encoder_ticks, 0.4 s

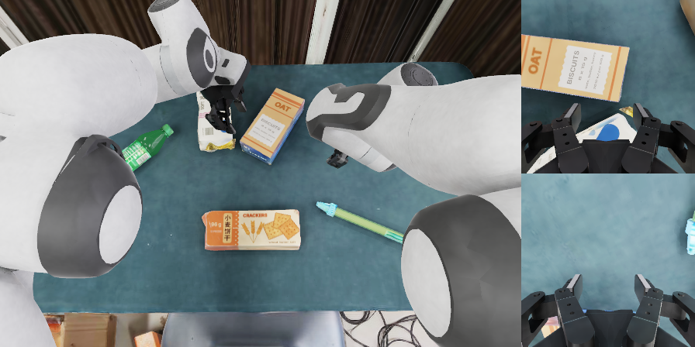R joints 12 18 -7 -132 35 155 45, 549 -192 86, 13 22 -97, -90 44 -3, 60. L joints -11 33 -1 -101 -24 128 69, 623 58 113, -11 -30 -95, -94 35 0, 60. Camera 128 -20 857, 42 2 -91, 1 -100 -2
2189,2250,1965,541,2445,3814,2564,60,1922,2419,2040,903,1779,3504,2833,60

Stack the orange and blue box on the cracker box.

2134,2393,2047,757,2554,3763,2517,60,1900,2688,2046,1331,1846,3343,2801,60
